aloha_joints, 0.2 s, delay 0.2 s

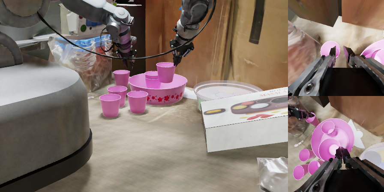R joints 5 58 -78 68 77 -25 -12, 554 -62 156, 23 46 -86, 76 -64 -14, 4. L joints 22 -64 50 -69 -98 0 -65, 566 215 101, 51 35 -78, 41 -90 -14, 24. Camera -413 -821 451, 68 66 -33, 69 -72 0
[0.381, -1.118, 0.870, -1.197, -1.702, 0.003, -1.141, 0.24, 0.081, 1.012, -1.354, 1.194, 1.339, -0.443, -0.212, 0.04]

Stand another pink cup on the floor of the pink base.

[0.390, -1.131, 0.872, -1.160, -1.697, -0.005, -1.115, 0.23, 0.047, 1.052, -1.366, 1.119, 1.329, -0.401, -0.234, 0.00]
